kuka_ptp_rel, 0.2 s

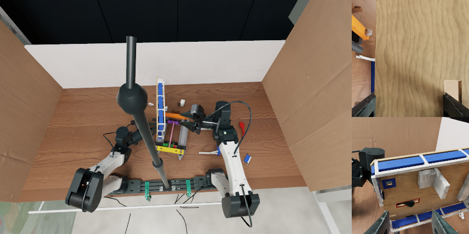R joints 2 54 57 -26 -70 -27, 223 -84 370, 28 95 -14, 96 -27 8, 40. L joints -17 66 18 44 44 -79, 267 46 223, 48 -87 -5, -10 -11 99, 58. Camera -149 -35 1010, 51 -3 -86, -5 -100 0

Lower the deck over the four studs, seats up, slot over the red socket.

R: PTP_REL {A1 0.00, A2 0.15, A3 0.21, A4 -0.22, A5 0.11, A6 -0.12}
R: GRIP(40.4)
L: PTP_REL {A1 -3.24, A2 -1.93, A3 -2.68, A4 3.82, A5 0.43, A6 -5.51}
L: GRIP(16.7)
